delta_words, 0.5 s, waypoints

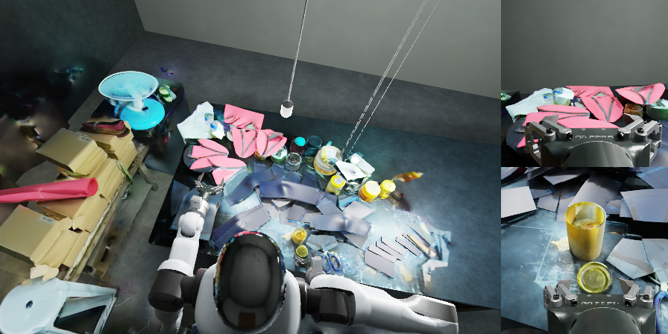R 276 1328 312, -5 77 64, 100 0 7, 80. L -168 1146 646, 22 24 95, 97 2 -23, 102. Camera 1346, 1 86 52, 100 -1 0

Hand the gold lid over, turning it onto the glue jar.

R down 10 away 8 tipaway 0 close 1
